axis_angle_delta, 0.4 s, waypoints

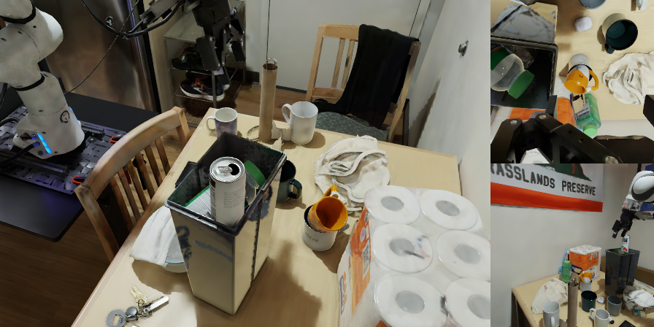R 629 -73 472, 31 0 -95, 0 100 0, 88. Camera 871 -717 891, -23 68 -70, 95 33 1

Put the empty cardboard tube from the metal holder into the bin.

position: -3.4 16.0 -2.6; rotation: 0.08 -0.14 0.99 11.8; gripper: 8.7
